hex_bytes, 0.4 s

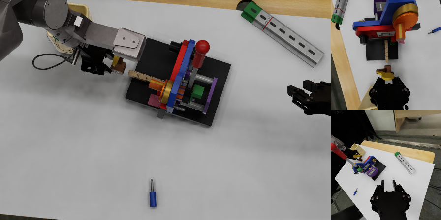R 250 913 230, -50 70 51, 86 34 37, 31. L -118 1024 313, 34 93 -12, -33 0 -94, 22. Camera 1087, 0 98 20, 100 0 0

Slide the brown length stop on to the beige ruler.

7F28048028008008008C77CA7F88957F97F77FFFFF
